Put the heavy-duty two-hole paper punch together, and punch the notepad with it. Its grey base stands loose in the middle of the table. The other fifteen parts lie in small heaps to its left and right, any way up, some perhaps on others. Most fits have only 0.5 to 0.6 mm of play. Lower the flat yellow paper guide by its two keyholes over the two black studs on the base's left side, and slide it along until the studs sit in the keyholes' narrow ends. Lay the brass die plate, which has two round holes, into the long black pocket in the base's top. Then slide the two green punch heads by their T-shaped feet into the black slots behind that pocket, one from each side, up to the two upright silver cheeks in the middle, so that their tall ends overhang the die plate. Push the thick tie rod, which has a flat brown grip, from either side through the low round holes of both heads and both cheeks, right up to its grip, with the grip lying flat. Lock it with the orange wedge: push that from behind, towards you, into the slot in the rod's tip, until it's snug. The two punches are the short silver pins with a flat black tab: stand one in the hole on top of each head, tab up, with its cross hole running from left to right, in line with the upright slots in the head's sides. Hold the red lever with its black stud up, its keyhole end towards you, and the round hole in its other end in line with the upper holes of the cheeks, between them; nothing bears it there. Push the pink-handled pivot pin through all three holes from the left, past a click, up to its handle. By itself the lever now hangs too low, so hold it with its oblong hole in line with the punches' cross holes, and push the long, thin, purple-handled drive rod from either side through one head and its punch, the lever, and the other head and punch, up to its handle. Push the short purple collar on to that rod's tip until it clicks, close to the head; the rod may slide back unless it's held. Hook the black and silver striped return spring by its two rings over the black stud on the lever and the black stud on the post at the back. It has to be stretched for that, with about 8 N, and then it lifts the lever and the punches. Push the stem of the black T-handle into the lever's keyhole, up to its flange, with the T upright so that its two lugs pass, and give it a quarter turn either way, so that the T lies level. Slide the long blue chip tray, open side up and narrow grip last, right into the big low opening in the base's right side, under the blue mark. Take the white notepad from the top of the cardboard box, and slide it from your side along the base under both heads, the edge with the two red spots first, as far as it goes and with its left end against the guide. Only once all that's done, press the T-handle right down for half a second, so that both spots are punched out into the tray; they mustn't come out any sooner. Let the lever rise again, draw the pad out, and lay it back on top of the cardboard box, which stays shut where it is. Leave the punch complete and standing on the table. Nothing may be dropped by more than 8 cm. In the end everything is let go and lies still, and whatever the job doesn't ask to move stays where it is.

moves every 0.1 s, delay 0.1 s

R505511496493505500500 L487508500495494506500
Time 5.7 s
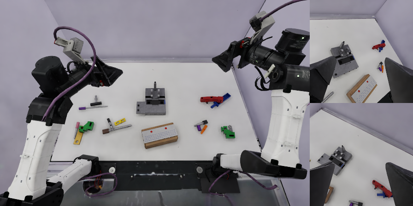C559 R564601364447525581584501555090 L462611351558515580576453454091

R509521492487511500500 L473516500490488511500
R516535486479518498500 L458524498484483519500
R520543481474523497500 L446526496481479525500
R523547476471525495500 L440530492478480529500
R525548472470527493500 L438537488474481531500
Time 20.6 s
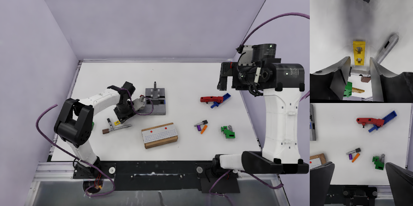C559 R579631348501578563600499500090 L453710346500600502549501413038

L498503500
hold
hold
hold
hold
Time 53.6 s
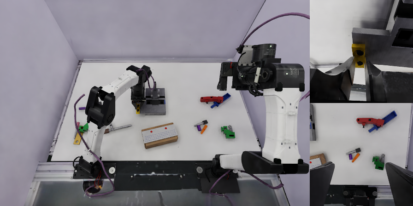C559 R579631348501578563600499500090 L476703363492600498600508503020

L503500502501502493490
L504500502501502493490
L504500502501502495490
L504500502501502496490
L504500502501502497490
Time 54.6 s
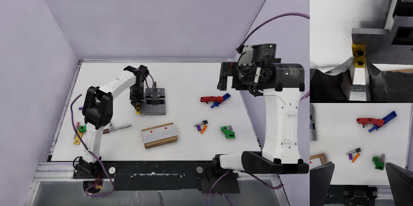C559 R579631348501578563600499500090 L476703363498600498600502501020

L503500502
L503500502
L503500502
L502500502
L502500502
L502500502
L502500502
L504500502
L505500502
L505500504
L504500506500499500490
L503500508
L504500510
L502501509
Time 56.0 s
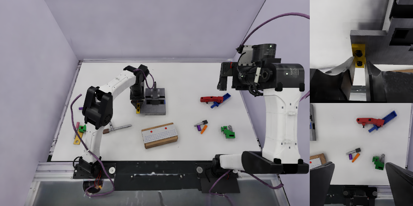C559 R579631348501578563600499500090 L477703364500600499600500501020

L501500510
L500500509
L501500508
L501501504
L501501504
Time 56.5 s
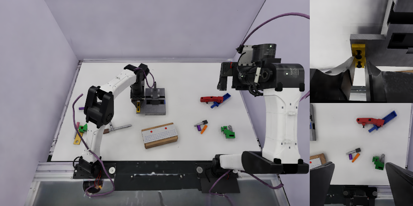C559 R579631348501578563600499500090 L477703366499600499600501501020

L501500504
L501500504
L501500504
L500500504
L501500504
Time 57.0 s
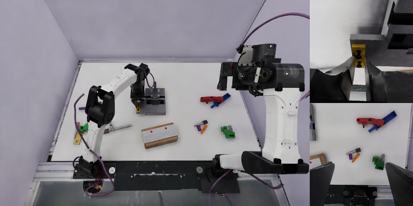C559 R579631348501578563600499500090 L477703366498600497600502501020

L501500504
L501500504
L501500504
L501500503
L501500503
L501500503
L501500503
L501500503
L500500503
L500498500500500500516
L499495498499500501516
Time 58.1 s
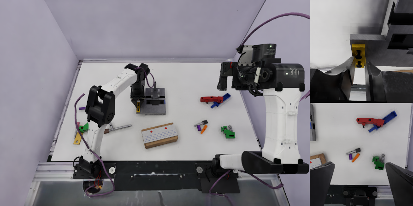C559 R579631348501578563600499500090 L477703366498600497600502501020

L499495498499500501515
L495496490496500503500
L491495480491500505500
L489492475489500506500
L490487478491500505500
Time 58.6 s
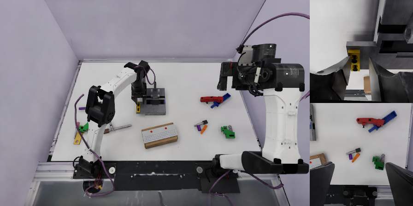C559 R579631348501578563600499500090 L479702371502600504600498501034

L491484479492501505500
L490488478491501505500
L489491477491501505500
L488496474490501506500
L487498473489501506500
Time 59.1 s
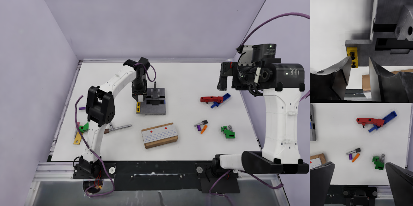C559 R579631348501578563600499500090 L480698373504600507600496501034

L487498473489501506500
L487498473489501506500
L488498474489501506500
L490498477491501505500
L492498481493500504500
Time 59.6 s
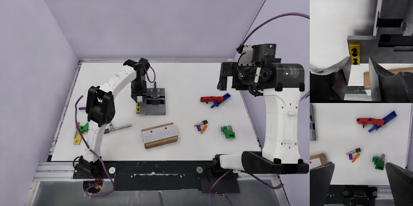C559 R579631348501578563600499500090 L479698370501600503600499502034

L494499486495500503500
L497499490497500502500
L499498494
L501497498
L501497500
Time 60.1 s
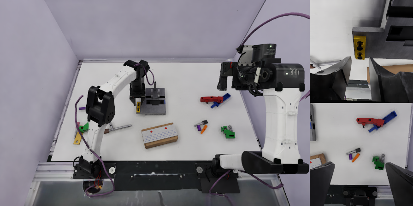C559 R579631348501578563600499500090 L477698366498600497600502502034

L501497501
L501497502
L502496502
L502496503
L501496503
L501497503
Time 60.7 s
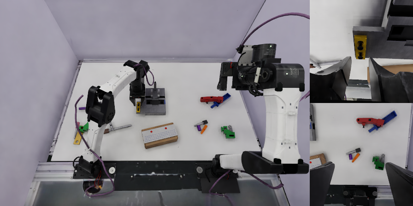C559 R579631348501578563600499500090 L476698366498600496600502502034

L501498502
L502499502
L501500502
L501501502
L501501502
L478493501500502503540
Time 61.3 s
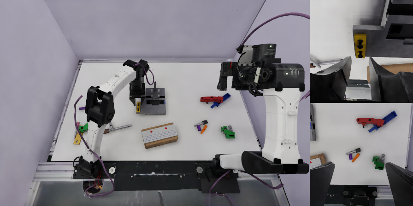C559 R579631348501578563600499500090 L477697366498600497600502502034

L455486500501505507540
L432480495500506509538
L413476492498507510511
L408478486496507510507
L409483480494508511500
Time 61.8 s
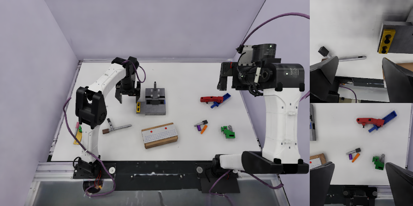C559 R579631348501578563600499500090 L460691366494600500600506501082

L414493474493509510500
L418498472494510510500
L420504466493510509500
L422507462493510508500
L431511460493509506500
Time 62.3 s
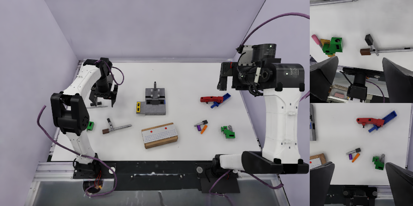C559 R579631348501578563600499500090 L429687356485599495599515497083

L440514459492508504500
L456520466493506502500
L468525473493505501500
L480527478493504500500
L487527481492504499500
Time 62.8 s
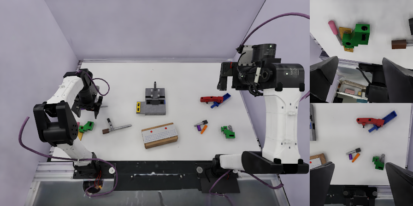C559 R579631348501578563600499500090 L411692341483598488598517494083

L492519487494503500500
L494511493496503500500
L495506497497503500500
L496505496497502500500
L496505495496502500500
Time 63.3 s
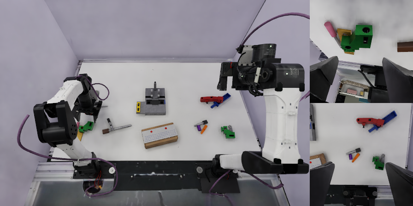C559 R579631348501578563600499500090 L409697339483598486598516492083

L496505495496502500500
L496504495496501500500
L497504495497501500500
L498504496497501500500
L500504497
